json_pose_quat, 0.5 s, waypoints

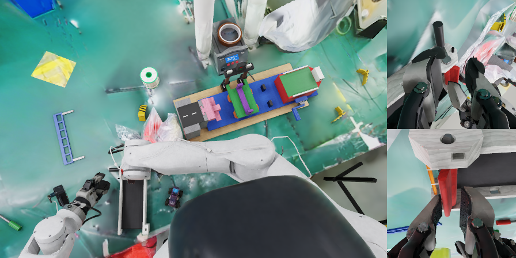R 311 227 61, 0 28 -96, -97 23 7, 20. L 309 327 81, 60 -42 -68, 69 -15 71, 22. Camera 193 25 1044, 21 -5 -98, -25 -97 0
{"right": {"position": [0.311, 0.227, 0.061], "rotation": [0.086, -0.608, 0.781, 0.113], "gripper": 0.020}, "left": {"position": [0.309, 0.327, 0.081], "rotation": [0.378, 0.746, 0.531, 0.133], "gripper": 0.022}}

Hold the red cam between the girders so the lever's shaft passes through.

{"right": {"position": [0.311, 0.220, 0.084]}, "left": {"position": [0.324, 0.323, 0.082], "rotation": [0.357, 0.790, 0.483, 0.124], "gripper": 0.020}}
